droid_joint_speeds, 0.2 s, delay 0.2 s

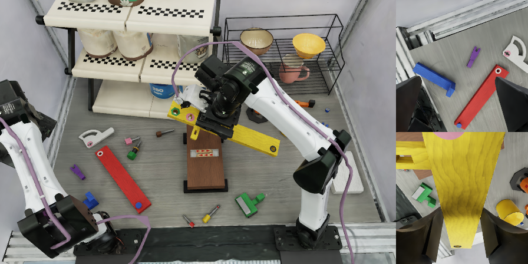R joints 46 107 123 -90 1 -26, 257 -54 256, 20 22 -96, 94 -31 12, 50. L joints 31 73 82 -70 -22 -34, 204 481 250, 19 54 -82, 95 -32 0, 103. Camera -193 21 953, 53 0 -85, -2 -100 -1

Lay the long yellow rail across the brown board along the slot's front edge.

[0.05, 0.56, -0.22, 0.03, -0.06, -0.07, 0.92, 0.00, 0.00, 0.00, 0.00, 0.00, 0.00, 0.00]
